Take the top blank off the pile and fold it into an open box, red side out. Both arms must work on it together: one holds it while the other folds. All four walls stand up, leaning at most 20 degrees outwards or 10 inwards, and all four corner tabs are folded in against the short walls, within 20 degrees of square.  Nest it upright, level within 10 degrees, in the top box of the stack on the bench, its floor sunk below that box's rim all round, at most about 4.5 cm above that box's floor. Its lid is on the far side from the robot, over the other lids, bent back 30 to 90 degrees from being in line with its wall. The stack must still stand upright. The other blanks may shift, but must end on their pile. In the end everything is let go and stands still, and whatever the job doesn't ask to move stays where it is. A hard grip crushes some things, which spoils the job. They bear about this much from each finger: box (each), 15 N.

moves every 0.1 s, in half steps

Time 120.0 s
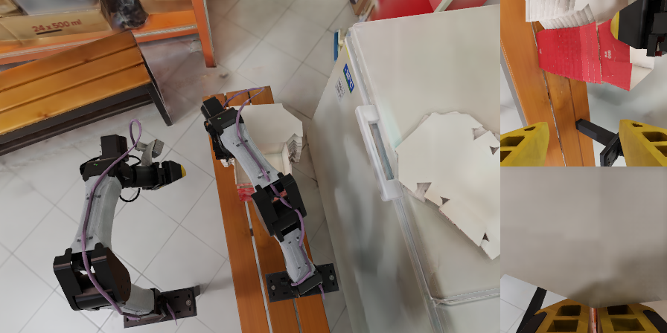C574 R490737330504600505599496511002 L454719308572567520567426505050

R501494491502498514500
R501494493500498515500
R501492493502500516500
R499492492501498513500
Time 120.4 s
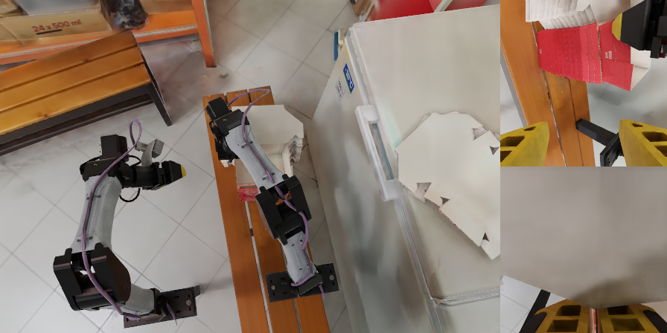C574 R491737329498600506599501511002 L454719308572567520567426505050

R497492493502498510500
R495494493500498506500
R495494493500498506500
R495494493
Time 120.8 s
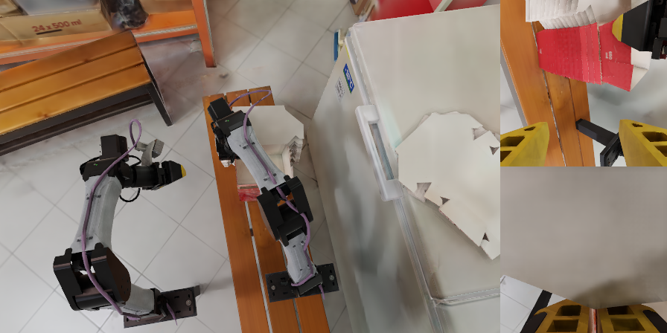C574 R491737329497600506599502511002 L454719308572567520567426505050

R495494493
R494494496
R497494497
R497494499
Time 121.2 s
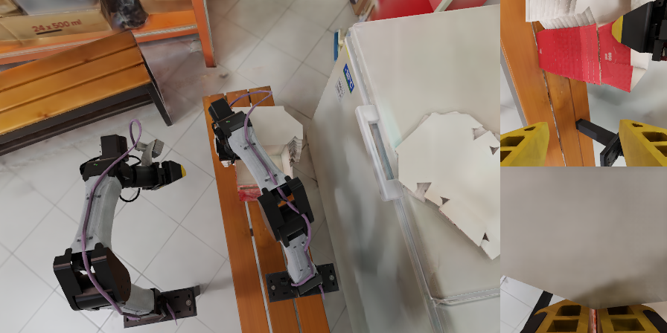C574 R490737329495600506599504511002 L454719308572567520567426505050

R497494499
R497494499
R497494499
R499494498
R497494499
R499494498
R500494500
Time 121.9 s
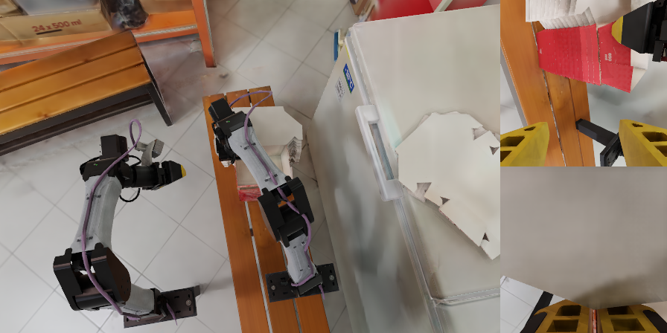C574 R490737328494600505599505511002 L454719308572567520567426505050

R501496502
R501496504
R501496504
R501496504
R506496504
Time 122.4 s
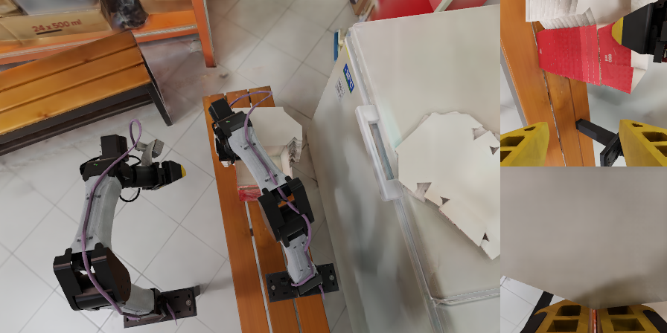C574 R490737328494600505599505511002 L454719308572567520567426505050

R510496504
R512496504
R515498505
R513498506
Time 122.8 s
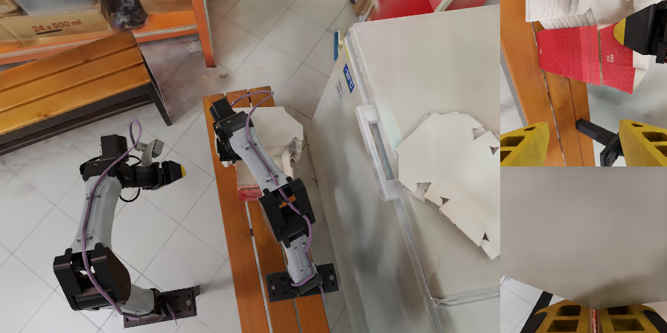C574 R491736328494600505599505511002 L454719308572567520567426505050

R510500504
R506500504
R504500505
R504504505505500496500
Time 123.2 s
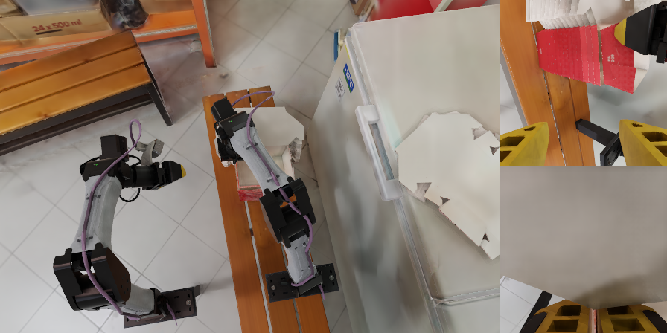C574 R491736328494600505599505511002 L454719308572567520567426505050

R502508506504500494500
R502514506505500491500
R502516506504502490500
R503520507504502488500
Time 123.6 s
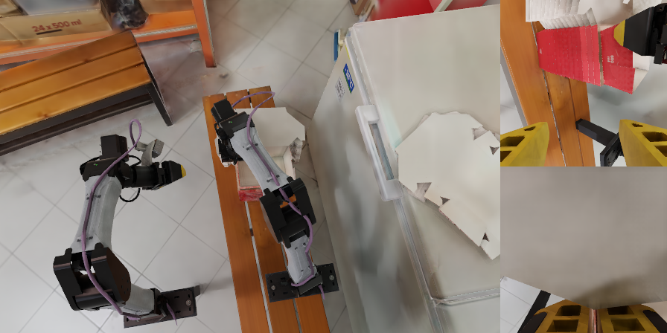C574 R492737327496600504599504511002 L454719308572567520567426505050

R500522506506502487500
R498522505504500488500
R498522505503502490500
R500520506501502493500
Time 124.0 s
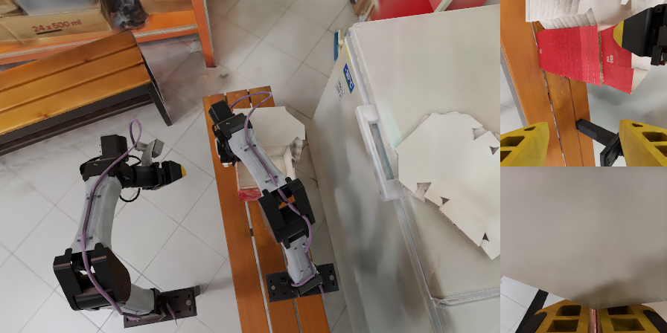C574 R492737327498600506599501512002 L454719308572567520567426505050

R500520506501502493500
R500520506501502493500
R500520506501502493500
R500520506
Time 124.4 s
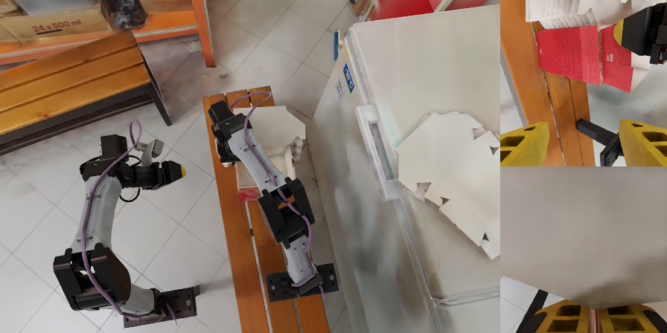C574 R492737328500600507599499511002 L454719308572567520567426505050

R499518503
R501514502
R500506500
hold
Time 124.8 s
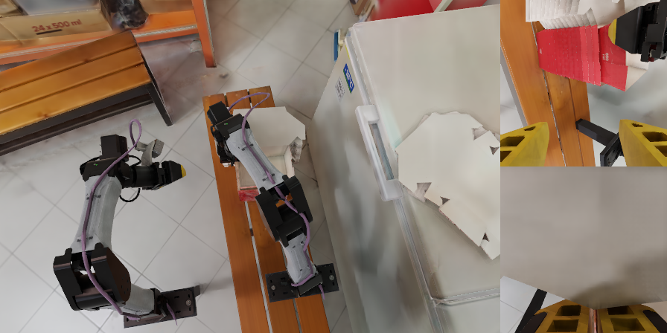C574 R492740328502600507599498511002 L454719308572567520567426505050

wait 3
R499504498
R497508499500500496500
R497512499500500494500
R498514501501500491500
R498514501501500491500
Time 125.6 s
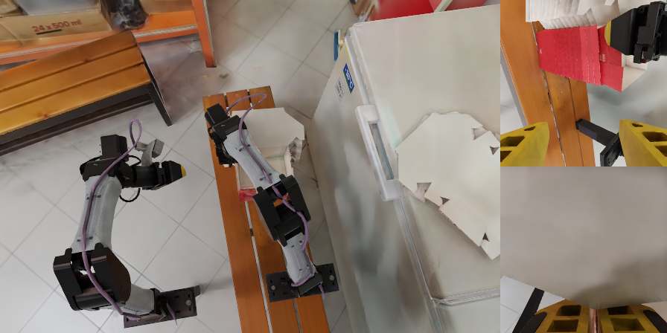C574 R492741328505600507599495511002 L454719308572567520567426505050

R500512504501500493500
R500512504501500493500
R500514504501502491500
R501512504501502493500
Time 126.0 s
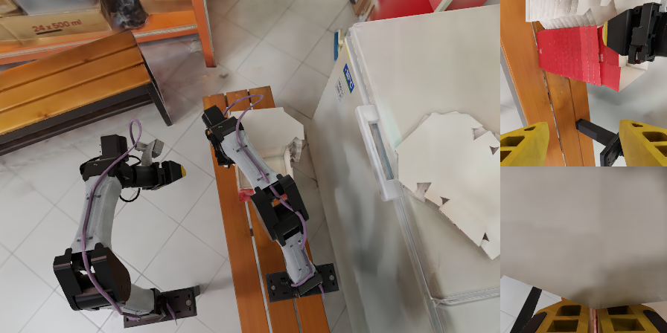C574 R491742328508599508599491512002 L454719308572567520567426505050

R501512504
R501510504
R503510503
R503510503
R503510501
R503510501
R503508501
R501508502
R503508501
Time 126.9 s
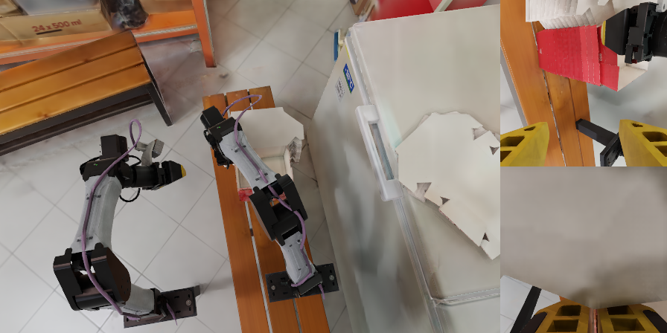C574 R491743328509599508599490511002 L454719308572567520567426505050

R503508501
R502506499
R502506499
R502506499
R502504499
R502504499
R502504499
R501504497
R501504497
R501504497
R501504497
R501502497
R501504497497500499520
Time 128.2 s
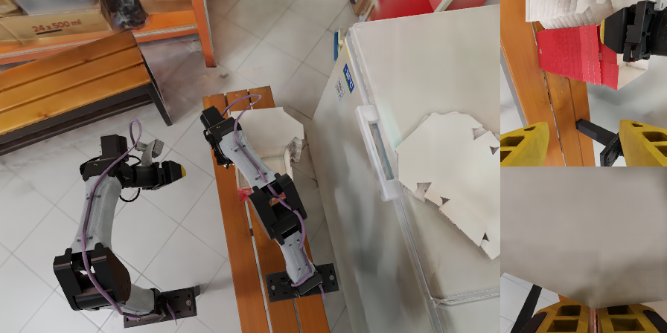C574 R491744328510599508599489511006 L454720308572567520567426505050

R501502497497500499520
R501494497499500503511
R498474501504500505500
R496470501504500505500
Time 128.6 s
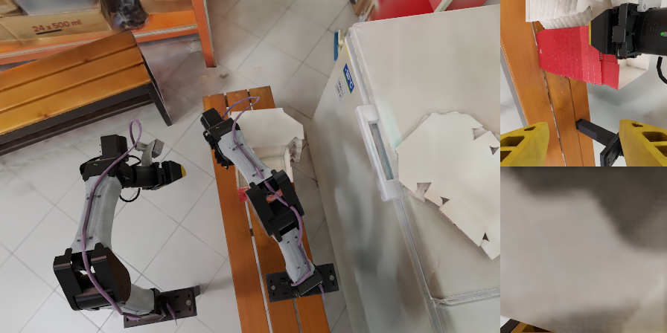C574 R492748328512599506599488511021 L454720308572567520567426505050

R496470501504498505500
R496472501504498505500
R496476501504500505500
R499480496501500502500
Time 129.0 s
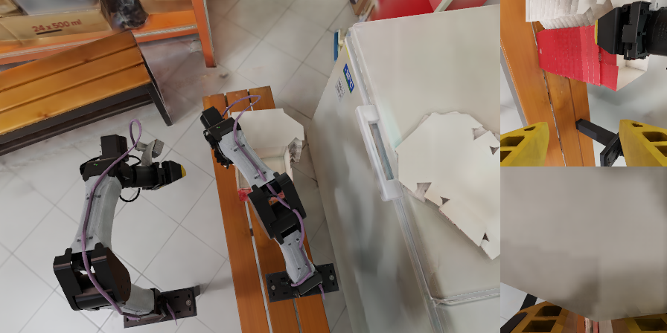C574 R492744328510599508599489511021 L454720308572567520567426505050

R502488488496500500500
R502476484493500499500
R502458484493500499500
R497436486
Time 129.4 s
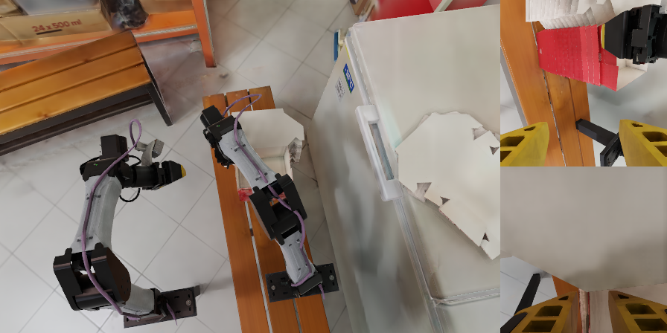C574 R492740327511599506599488511021 L454720308572567520567426505050

R495426483
R498414462497502499500
R501408444495502498500
R502402430
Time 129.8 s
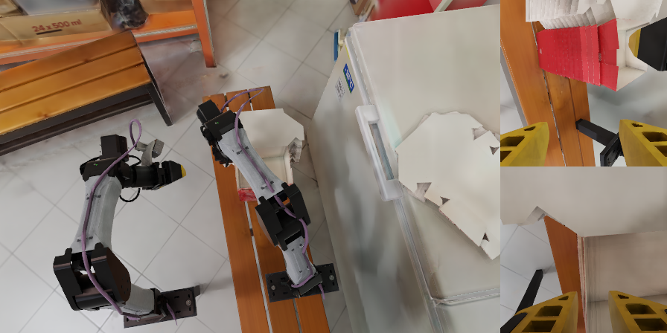C574 R492726323511599507599489511021 L454720308572567520567426505050

R503400428497500499500
R502428445500500500500
R498454464501500502500
R496484484
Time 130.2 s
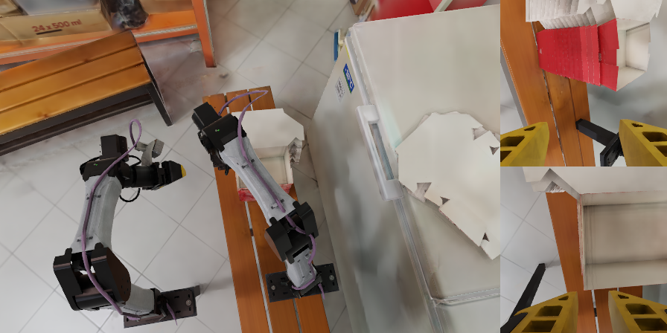C574 R493713315509599509599490511021 L454720308572567520567426505050

R494500496
R493506499
R491506499
R492506501
R492506501
R492504501
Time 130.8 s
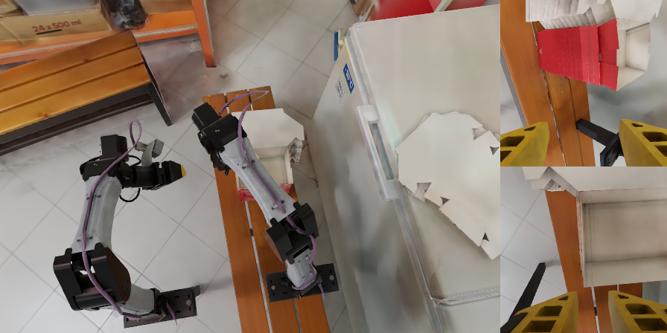C574 R493713315509599509599490510021 L454720308572567520567426505050

R494506500
R496508500
R498510501
R498510501
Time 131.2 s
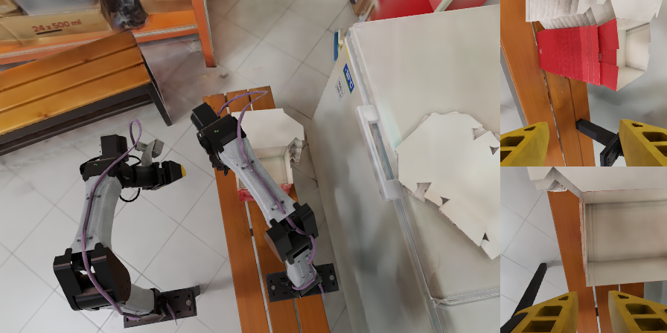C574 R492713315509599509599490511021 L454720308572567520567426505050

R500508500
R501506502
R500502500
hold
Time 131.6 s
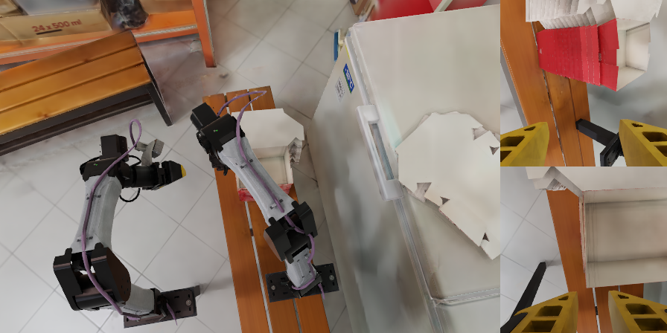C574 R492713315509599508599490511021 L454720308572567520567426505050

hold
hold
hold
hold
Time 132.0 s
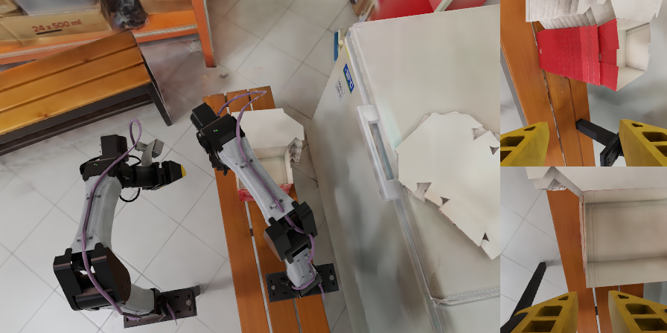C574 R492713315509599508599490511021 L454720308572567520567426505050

hold
hold
hold
hold
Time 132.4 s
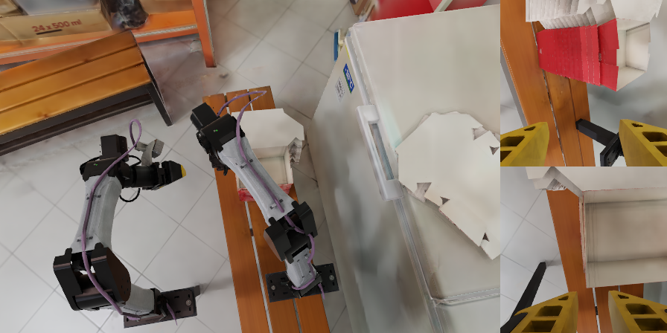C574 R492713315509599508599490511021 L454720308572567520567426505050

hold
hold
hold
hold
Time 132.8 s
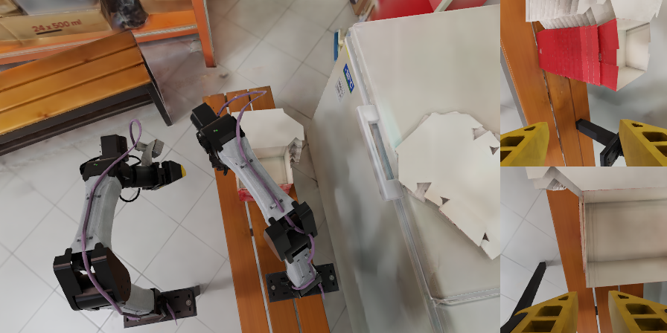C574 R492713315509599508599490511021 L454720308572567520567426505050

done
